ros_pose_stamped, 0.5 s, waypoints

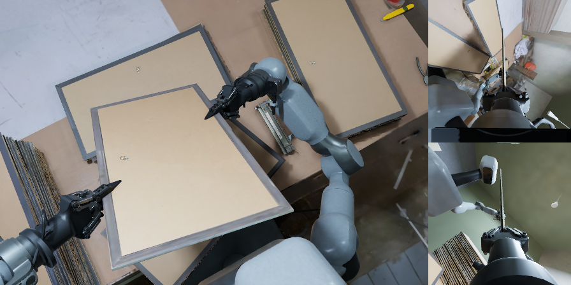R 427 -89 461, -28 81 51, 66 -23 72, 10. L 352 146 604, 27 -82 -51, 65 -23 72, 10. Camera 178 29 1363, 21 -11 -97, -47 -88 0
right_pose: {position: {x: 0.4267, y: -0.0890, z: 0.4613}, orientation: {x: -0.063, y: -0.490, z: -0.781, w: 0.381}}
right_gripper: {position: 0.0100}
left_pose: {position: {x: 0.3517, y: 0.1462, z: 0.6042}, orientation: {x: 0.782, y: 0.377, z: -0.063, w: 0.492}}
left_gripper: {position: 0.0100}

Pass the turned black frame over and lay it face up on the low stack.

right_pose: {position: {x: 0.4192, y: -0.1071, z: 0.4336}, orientation: {x: -0.181, y: -0.460, z: -0.721, w: 0.485}}
right_gripper: {position: 0.0000}
left_pose: {position: {x: 0.3652, y: 0.1339, z: 0.5735}, orientation: {x: 0.723, y: 0.482, z: -0.180, w: 0.460}}
left_gripper: {position: 0.0000}
